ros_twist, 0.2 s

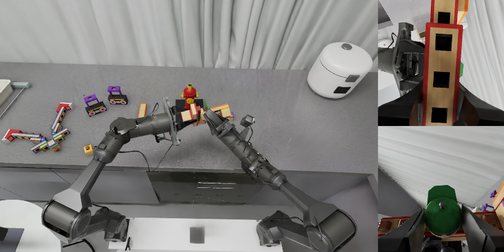R 285 -46 287, 63 71 32, 40 6 -91, 47. L 271 12 299, 35 -93 -12, 87 28 40, 31. Camera -145 11 870, 55 1 -83, 3 -100 0

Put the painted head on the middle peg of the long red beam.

right_twist: {linear: {x: -0.002, y: 0.001, z: -0.002}, angular: {x: 0.00, y: 0.00, z: 0.00}}
right_gripper: {position: 0.003}
left_twist: {linear: {x: 0.004, y: 0.002, z: 0.001}, angular: {x: 0.00, y: 0.00, z: 0.00}}
left_gripper: {position: 0.000}
